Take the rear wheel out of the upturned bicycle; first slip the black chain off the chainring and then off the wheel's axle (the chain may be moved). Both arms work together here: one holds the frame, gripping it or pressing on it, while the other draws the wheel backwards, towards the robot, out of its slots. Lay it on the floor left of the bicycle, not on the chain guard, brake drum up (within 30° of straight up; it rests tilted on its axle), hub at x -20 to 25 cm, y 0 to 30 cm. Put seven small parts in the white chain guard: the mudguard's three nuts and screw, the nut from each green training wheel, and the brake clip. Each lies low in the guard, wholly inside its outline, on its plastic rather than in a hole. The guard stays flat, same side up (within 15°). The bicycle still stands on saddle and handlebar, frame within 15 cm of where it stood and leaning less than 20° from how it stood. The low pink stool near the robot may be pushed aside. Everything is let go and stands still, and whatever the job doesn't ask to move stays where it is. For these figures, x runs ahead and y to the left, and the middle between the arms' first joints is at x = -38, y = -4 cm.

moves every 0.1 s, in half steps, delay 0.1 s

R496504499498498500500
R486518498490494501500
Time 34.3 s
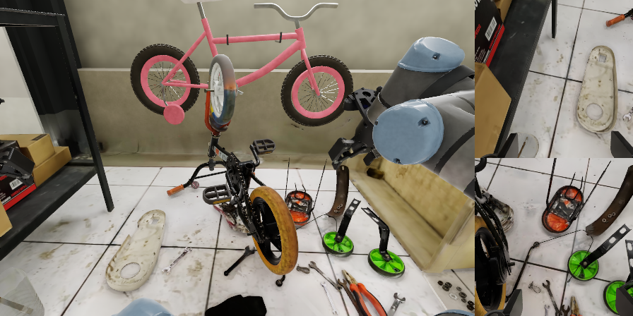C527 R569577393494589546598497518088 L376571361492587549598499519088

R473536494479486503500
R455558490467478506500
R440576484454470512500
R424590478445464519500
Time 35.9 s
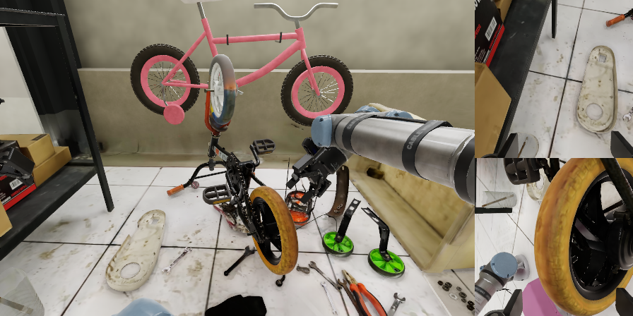C527 R534602394428560466555580524088 L376571361492587549598499519088

R488498563487516539500
R494500544493512523500
R499500526496508514500
R500500514499504508500
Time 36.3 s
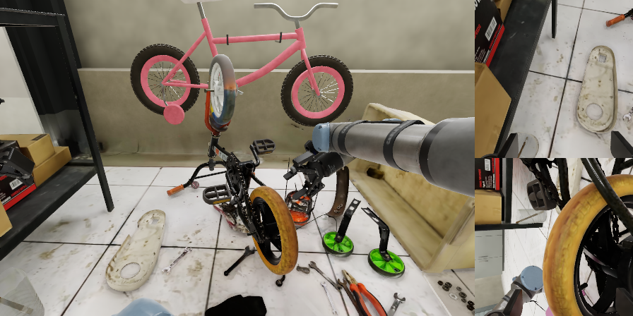C527 R532601402416544467541590516088 L376571361492587549598499519088

R501500508
R499500504
hold
hold
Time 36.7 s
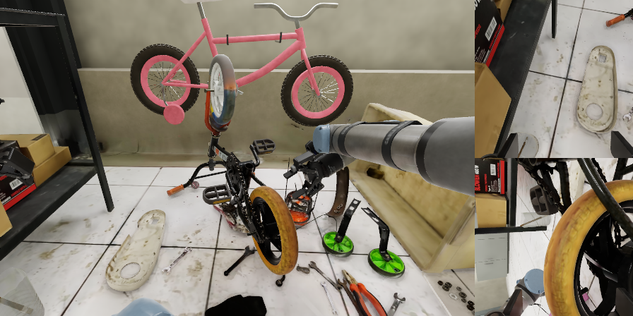C527 R532601403415542468539591515088 L376571361492587549598499519088

hold
L502498502
L505494511498500498500
L509488523497498496500
L515480540493498493500
L522472559489496489500
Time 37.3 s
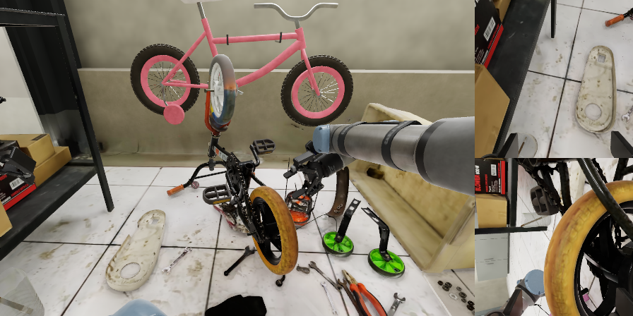C527 R532601404415542468539591515088 L377570362492587548598498519088

L532466581485494488500
L545464603484492486500
L560466627481492487500
L581470648481490489500
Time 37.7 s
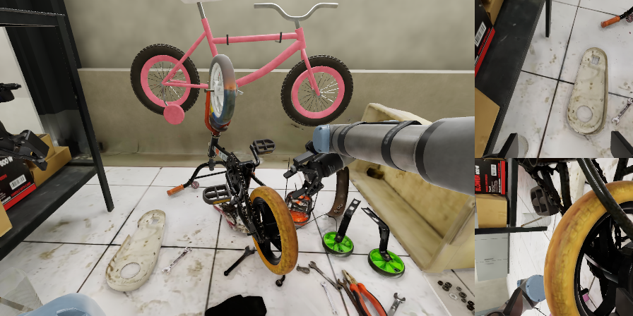C527 R532601404415542468539591515088 L380566370496590543597494522088

L605476669479488491500
L635486685481488493500
L665496698480486497500
L639502654486490498500
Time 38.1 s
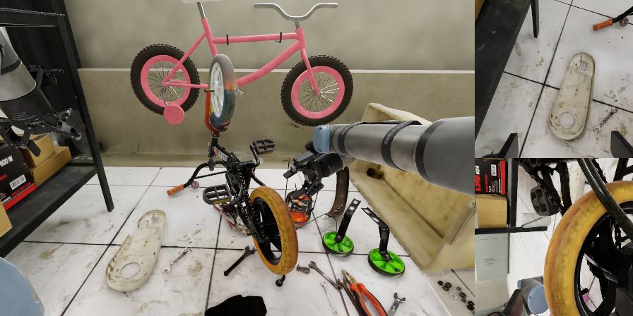C527 R532601404415542468539591515088 L391563389498594535596492527088

L665512655488490502500
L696522651489490505500
L662520618494492503500
L698530621495490505500
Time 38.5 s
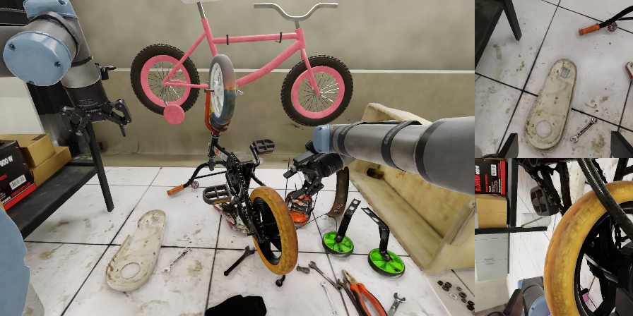C527 R532601404415542468539591515088 L411564409496595530595494531088

L730540617497490506500
L690534592497492506500
L722544588499492506500
L746552577501492508500
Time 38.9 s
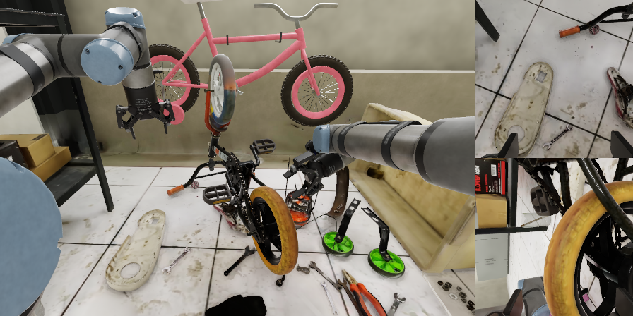C527 R532601404415542468539591515088 L435568423493596528594497535088

L698544557501492506500
L720550547503492506500
L727554534505492507500
L735558523507494505500
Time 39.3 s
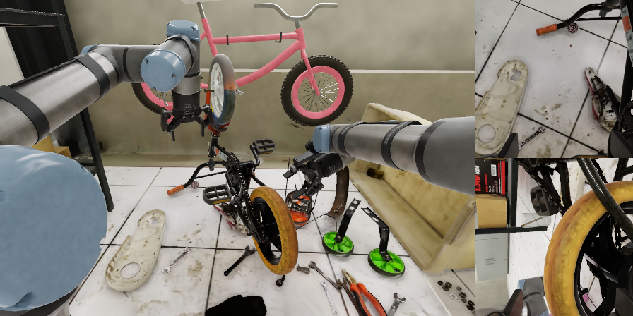C527 R532601404415542468539591515088 L461574431490596528592499538088

L726558512507494505500
L695552504507496505500
L647540499506496503500
L597526497
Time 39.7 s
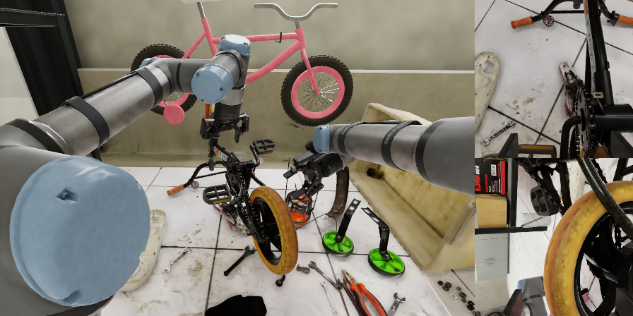C527 R532601404415542468539591515088 L487580433487594530591500540088

L557516497
L530508500
L514504500
L506502501
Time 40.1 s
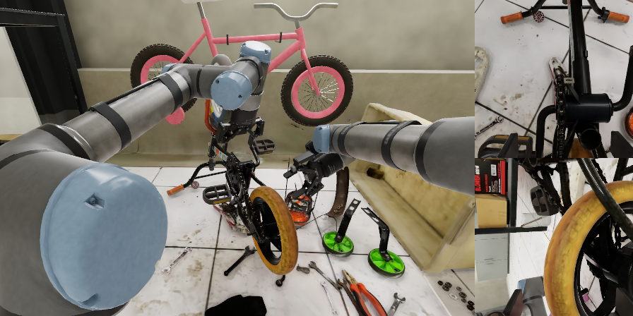C527 R532601404415542468539591515088 L496583432486594531591500541088

L504502501
hold
hold
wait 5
R491506493500500500491 L498502500500500500460
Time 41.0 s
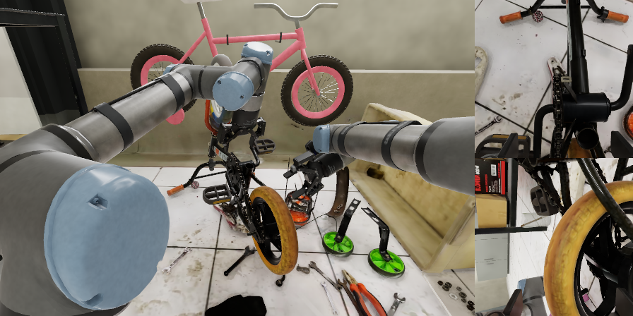C527 R532601404415542468539591515088 L497583432486594531591500541088

R483510488500500500491 L498506500502500500460
R474514482500498500491 L498508500502500502460
R467516477 L498510500504500503490
R467516477 L498508498504500503460
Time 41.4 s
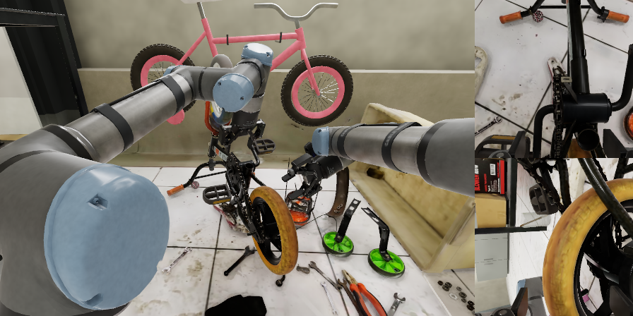C527 R531603402415542468539591515079 L497584433485594531591500541068

R465516477 L498508498504500501468
R462518479 L498508498504500501481
R460518479 L498508498504500501481
R460518479 L498508498504500501489
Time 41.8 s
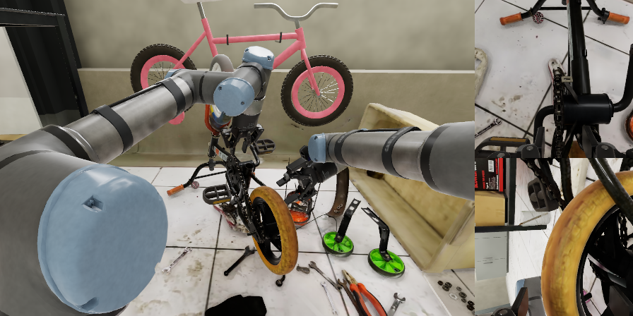C527 R527605400415542468539591515078 L497585433485593533591500541036

R462518481 L498508498504500503500
R464516483 L498508498504500503500
R466516485 L498508498504498503500
R468514486 L498508498
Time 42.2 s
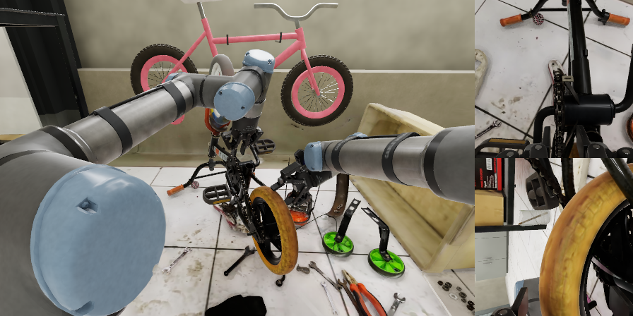C527 R522607398415542468539591515078 L497587433484593534591501541028

R469514488 L498506498504498501500
R471512488 L498506498
R475510491 L498506498504500501500
R481508491 L498508498506500501500
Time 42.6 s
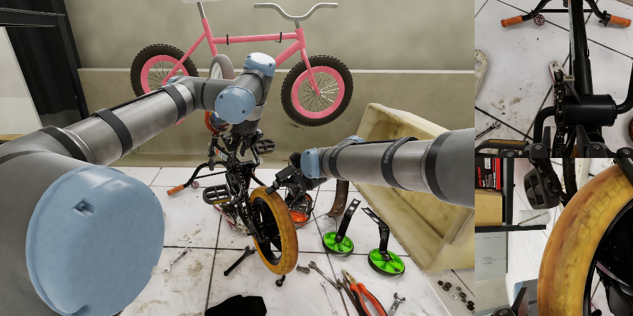C527 R519609396415542468539591515078 L497588433483592535591500542028

R487504494 L498510498
R492502497 L498512498506500503500
R496500497 L498510498
R496500499 L498510500
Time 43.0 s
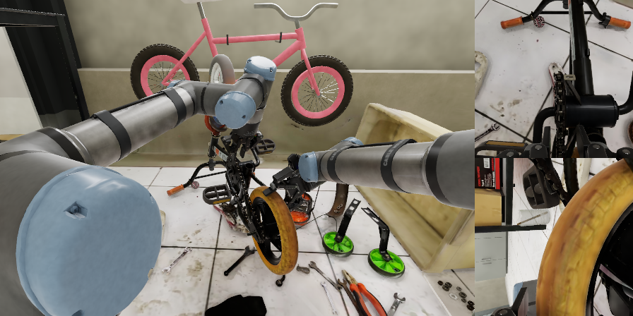C527 R517609395415542468539591515078 L496589432483591537591500542028

L498508502
L498508502
L496508501
L496510501502500500500
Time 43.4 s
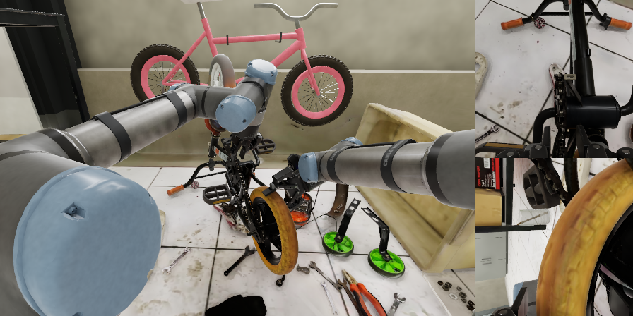C527 R517609395415542468539591515078 L496590433482591538591500542028

L496510503
L496508503
L496504503
L496504501
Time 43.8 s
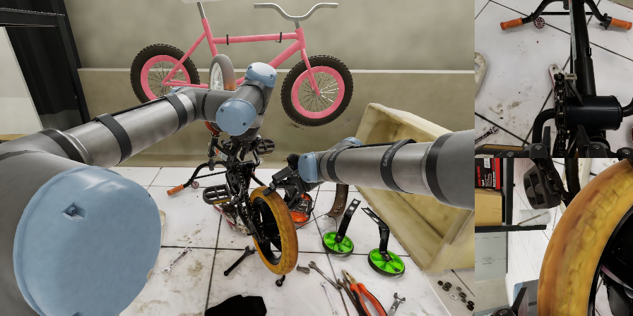C527 R517609395415542468539591515078 L496592433482591538591500542028

L496504501
L496504501502500500500
L498506502
L497506504
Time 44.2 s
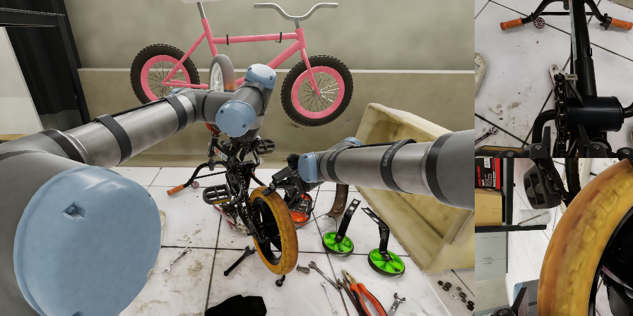C527 R517609395415542468539591515078 L496593433482591538591500542028

L497504504
L497504504
L496506503
L496506501502500500500
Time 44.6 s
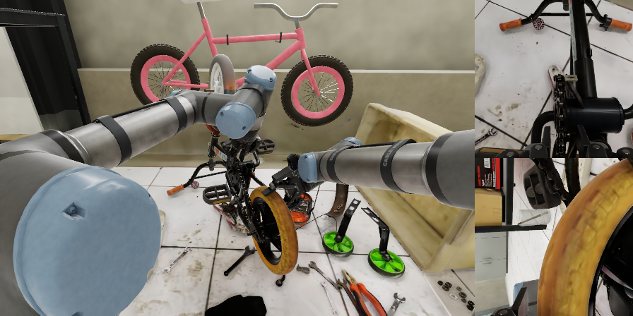C527 R517609395415542468539591515078 L496593434482590539591500542028

L496506501
L498504500
R502500500500500500460 L498500500502500500472
R502500500500500500460 L498498500500500500472
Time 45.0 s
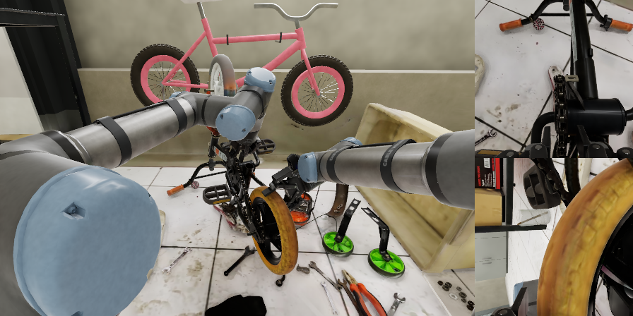C527 R517609395415542468539591515078 L496594434482590539591500542028

R502500500500500500460 L498498500500500500472
hold
R500500500500500500460 L498498498500500500483
R500502500500500498460 L500498500500500500491
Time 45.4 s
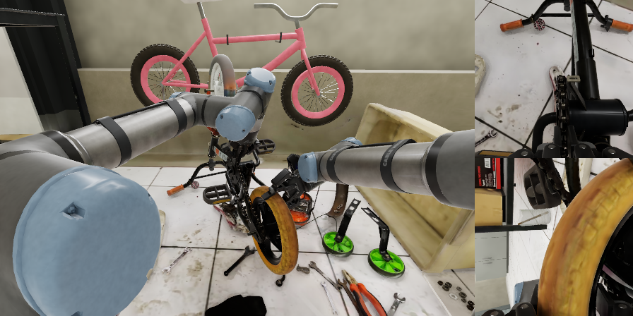C527 R517609395415542468539591515054 L495594434481590539591500542010

R500500500500500498460 L500498500500500500491
R500500500500500498460 L500498500500500500491
hold
hold
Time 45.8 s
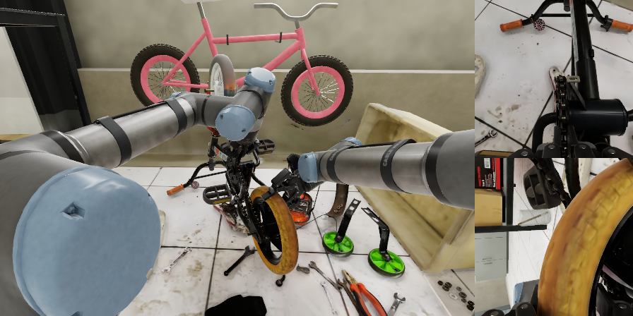C527 R517609395415542468539591515054 L495594434481590539591500542010

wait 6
L503492496
L503486492
L503480490
L506474489
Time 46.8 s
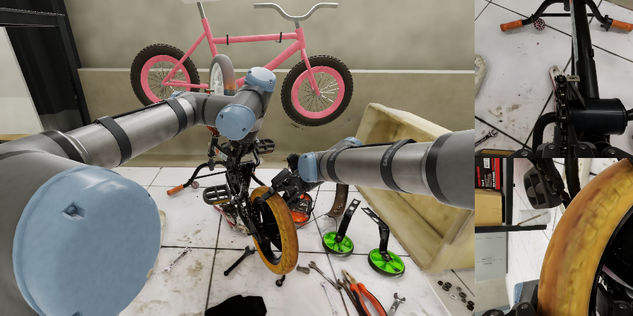C527 R517609395415542468539591515054 L495594434481590539591500542009

L503476490
L503480494
L492486497501500492491
L482488498500500486491
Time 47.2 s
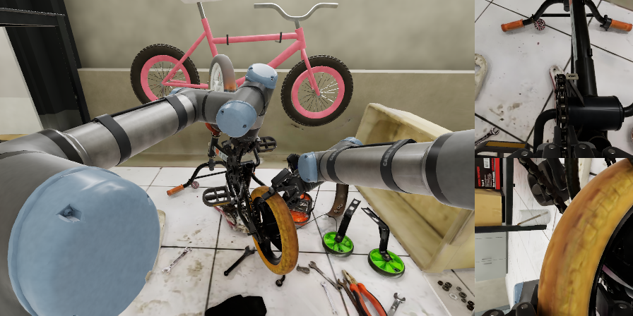C527 R517609395415542468539591515054 L496592433481590539591501542009

L474490499497500475491
L466492501496500469491
L465496507492500467491
L464500511491502464491
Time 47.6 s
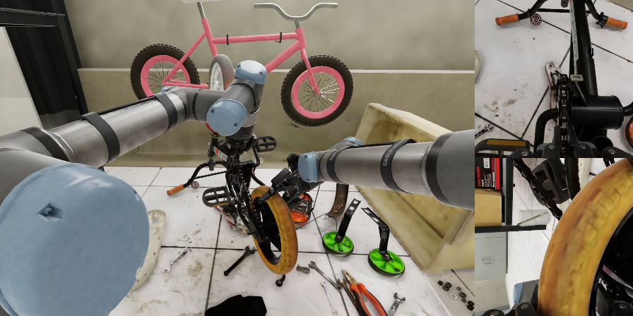C527 R517609395415542468539591515054 L494591432489592538591493542010

L469502520488502468491
L470504526487502474491
L474502531487502480491
L477502533486502482491
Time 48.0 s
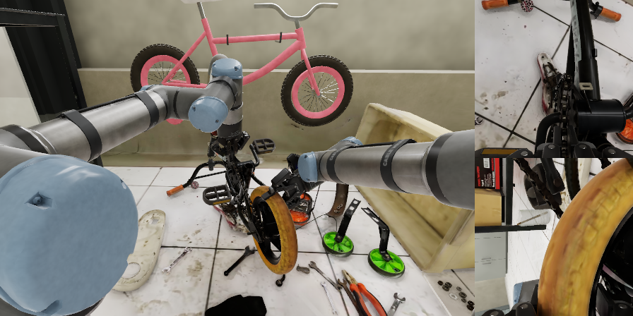C527 R517609395415542468539591515054 L491592434502594533589483542010

L481504536488504484491
L483504536488504484491
L483506536488504482491
L483506536490504483491
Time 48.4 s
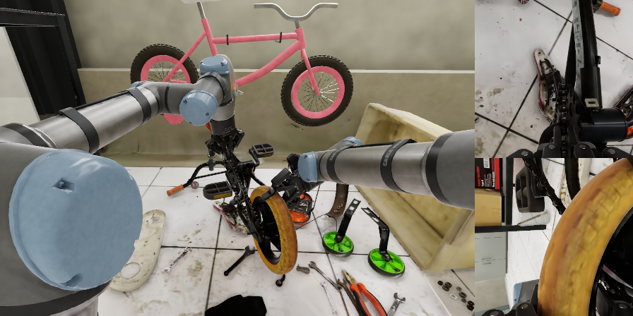C527 R517609395415542468539591515054 L488593438509596528589479541009

L481510534490504481491
L479512534491504479491
L478516529493504479491
L478520525493504479491
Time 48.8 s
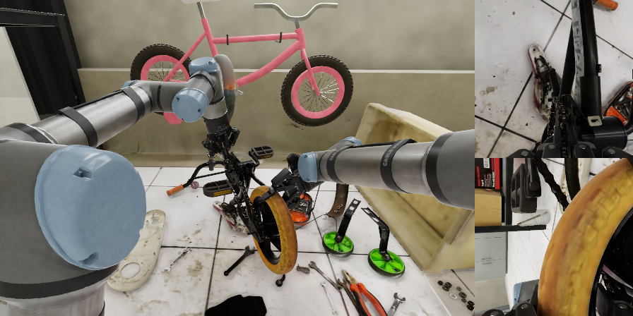C527 R517609395415542468539591515054 L486594442517596523588474541009

L477522519497504479491
L474524513499502480491
L474524501502502484491
L473520490504500486491
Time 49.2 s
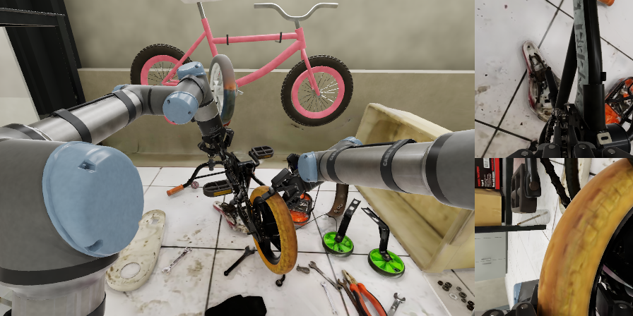C527 R517609395415542468539591515054 L484597444526594520586468540009

L477512477503500490491
L480508467503500494491
L486504468
L493500465
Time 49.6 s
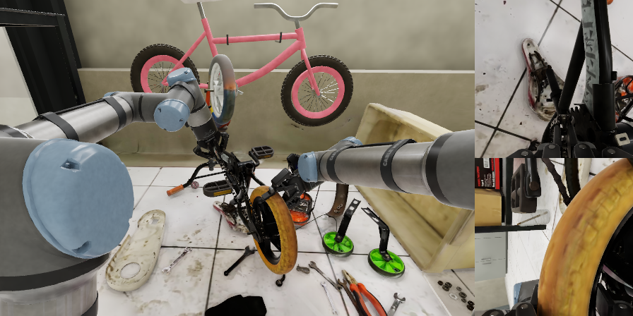C527 R517609395415542468539591515054 L481599442530593521584464540009

L499500462
L503498466
L503502464
L505506460
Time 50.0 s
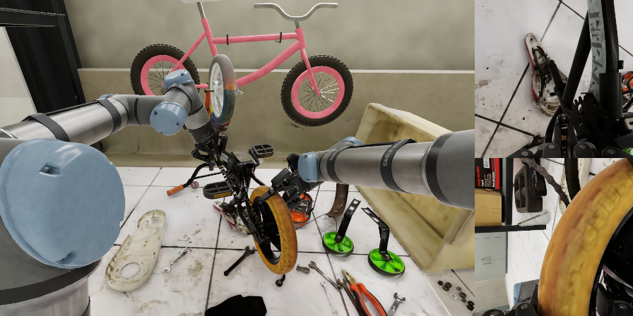C527 R517609395415542468539591515054 L481599438530593522584463540009

L504506466
L500512468
L498518469
L497520473
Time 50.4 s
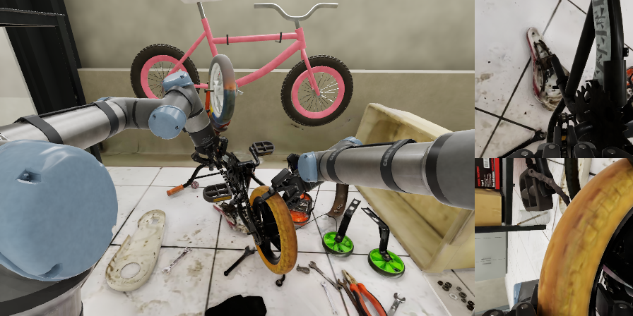C527 R517609395415542468539591515054 L481600434531593522584463540009

L496516481500500500517
L498510488500500500517
L499504494500500498517
L499500496502500498517
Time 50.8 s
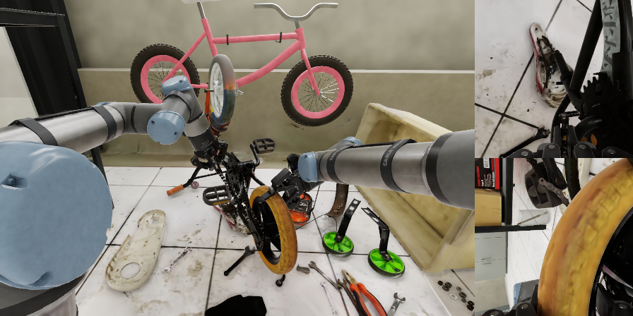C527 R517609395415542468539591515054 L481603432530593521584463540012

L500498498502500498511
hold
hold
hold
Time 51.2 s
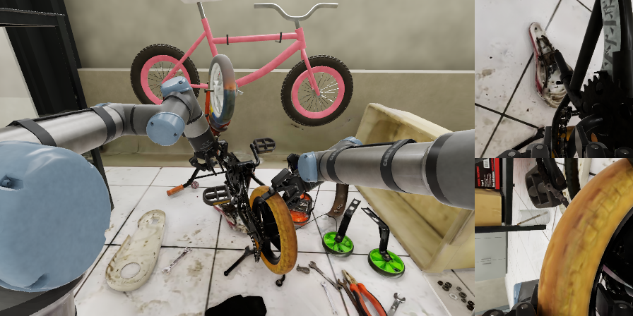C527 R517609395415542468539591515054 L481603431531593522584463539026

hold
hold
hold
hold
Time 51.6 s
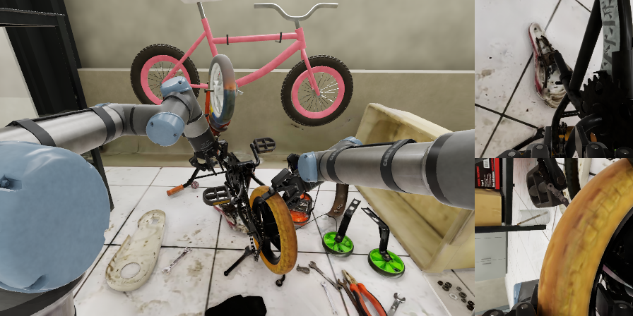C527 R517609395415542468539591515054 L481602431531592522584462539026

L493480495
L487462490
L482446485
L478434485
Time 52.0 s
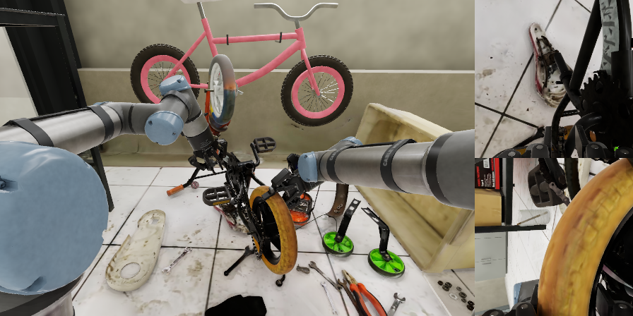C527 R517609395415542468539591515054 L480601431531592522584462539026

L481446487
L487462492
L493478495
L496488497
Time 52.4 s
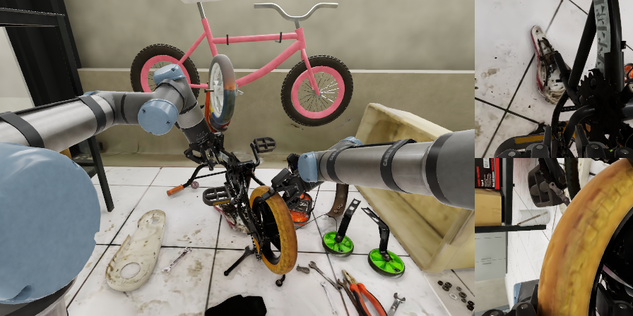C527 R517609395415542468539591515054 L478594429531592522584462539026

L500494500
hold
hold
hold
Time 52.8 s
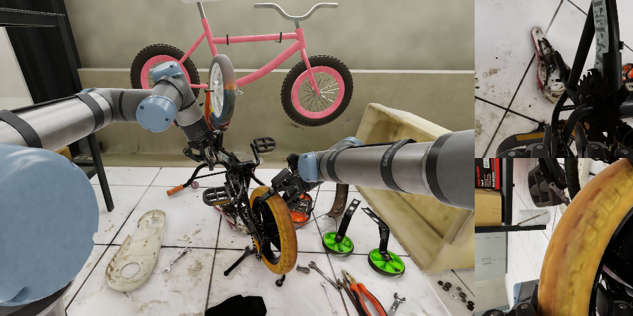C527 R517609395415542468539591515054 L477593429531592522584462539026

L502504500
L502504500
L502504500
L502504500
L502504500
L502504500
L500504500
L500504500
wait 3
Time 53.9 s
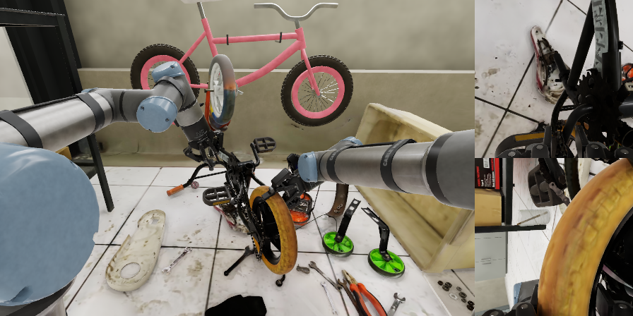C527 R517609395415542468539591515054 L478593429531592522584462539026

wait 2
L496500497
L490500487502506498500
L480498471504512497500
L466496449511520493500
L455496427515528492500
L446500404522534489500
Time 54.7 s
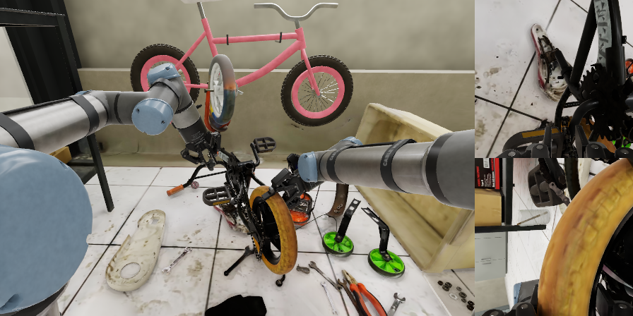C527 R517609395415542468539591515054 L476594426533592522585461535026

L443506383528540488500
L442514363534546486500
L444524345540548485500
L452536332546552486500
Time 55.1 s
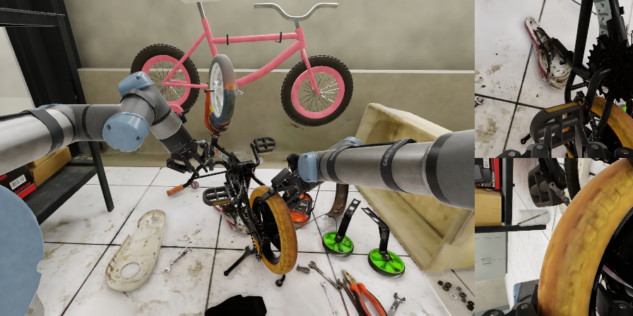C527 R517609395415542468539591515054 L469595413542587525587454517026

L461550323552552487500
L471562321558552490500
L484576320562550492500
L495588326565548495500
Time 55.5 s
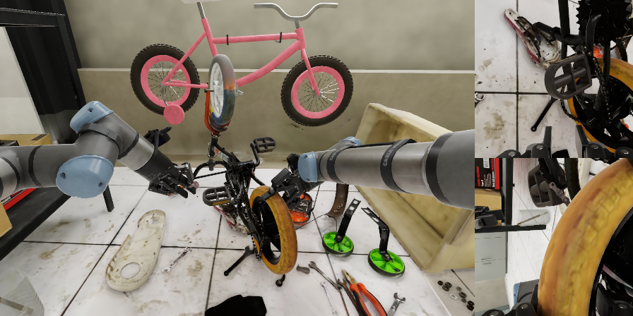C527 R517609395415542468539591515054 L463600392553579532585448488026

L508596336567546497500
L516602347569542499500
L522606364566538501500
L526604380564532503500
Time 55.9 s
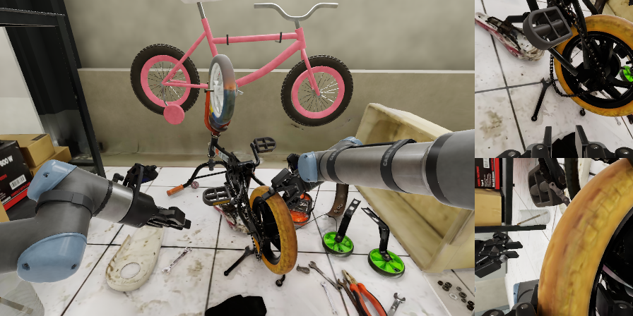C527 R517609395415542468539591515054 L463611371561568541578454458026

L528598399558526504500
L527588417552522505500
L523572436542516506500
L518554456532512504500
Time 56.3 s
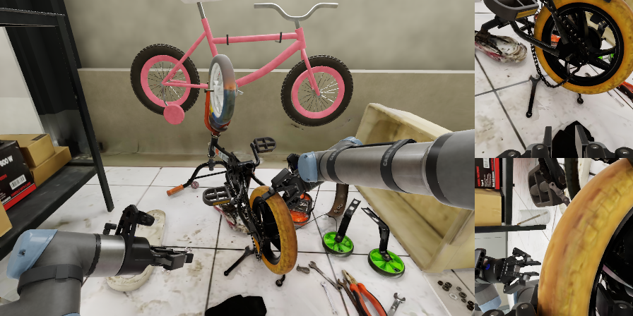C527 R517609395415542468539591515054 L466623358566557548573468439026

L512534473520508503500
L506518485512504502500
L503508492506502501500
L501502496
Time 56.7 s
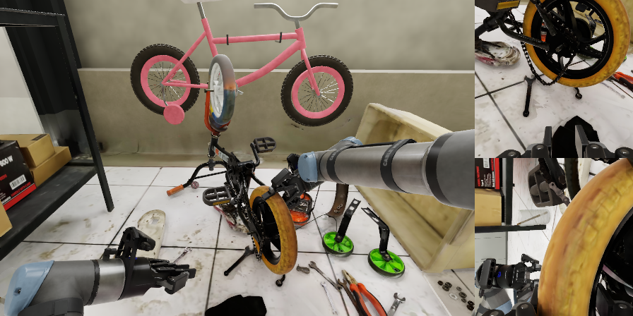C527 R517609395415542468539591515054 L468628354567553551570475434026

hold
hold
L502498502
L501496506502502500500
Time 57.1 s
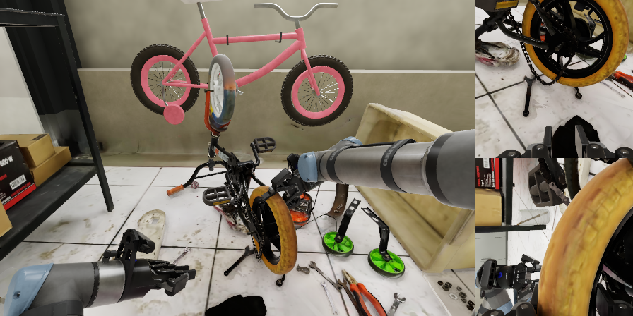C527 R517609395415542468539591515054 L468628354567553552570476433026

L504490513504502501500
L507484521506504503500
L510478532508506503500
L513474542510508503500
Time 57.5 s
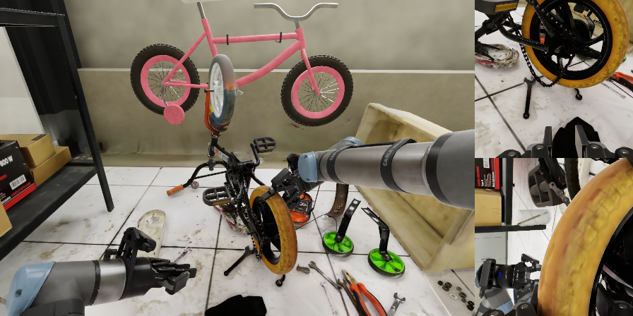C527 R517609395415542468539591515054 L469628355568552552570477432026

L517472551509510505500
L522474559512512504500
L529478566514514504500
L539484574516514504500
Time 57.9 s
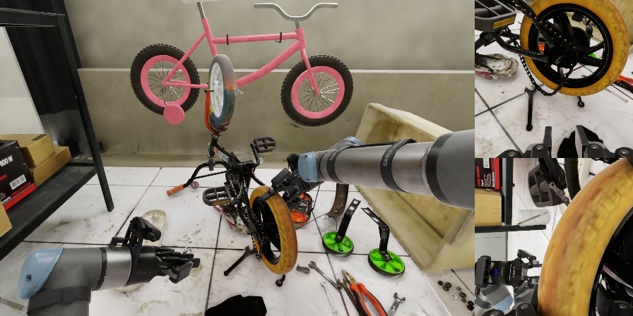C527 R517609395415542468539591515054 L470625361569552551567481429026

L546492579516516504500
L556500580518516502500
L564510579518516502500
L573522574518516500500
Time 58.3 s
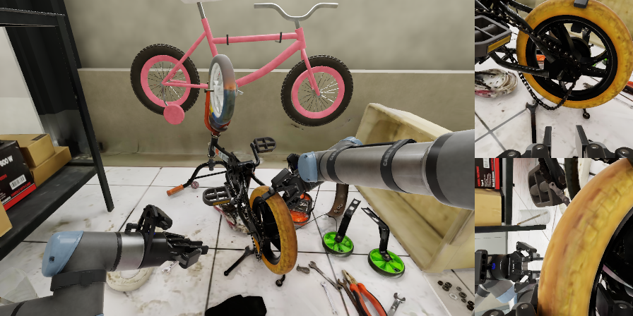C527 R517609395415542468539591515054 L476623370571549550563486424026

L582532569518516498500
L587542560518516498500
L590550550519516496500
L589556540517516496500
